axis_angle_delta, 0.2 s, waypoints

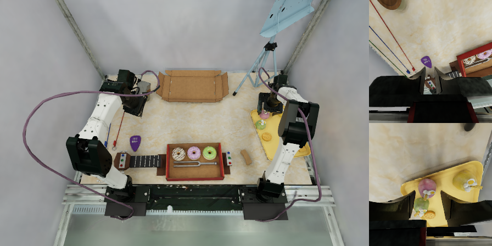R 426 -401 33, 33 -7 -94, -17 -99 2, 71. L 330 256 189, 34 -15 -93, -42 -91 0, 24. Camera -162 0 960, 50 4 -87, 1 -100 -4

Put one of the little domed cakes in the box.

right position: 0.4 0.1 -1.1; rotation: 0.67 -0.70 0.25 1.3; gripper: 7.0
left position: 0.0 0.0 0.0; gripper: 2.4
